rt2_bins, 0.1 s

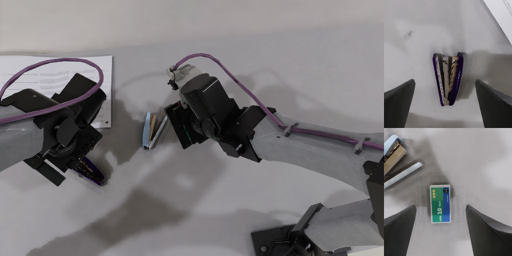R 294 -112 41, 59 27 -76, 42 -91 1, 63. L 246 149 47, 22 24 -95, 70 -71 -1, 78. Camera 7 -7 715, 38 -15 -91, -18 -98 8

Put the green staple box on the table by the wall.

0 128 128 128 128 128 128 73 128 128 128 128 128 128 28
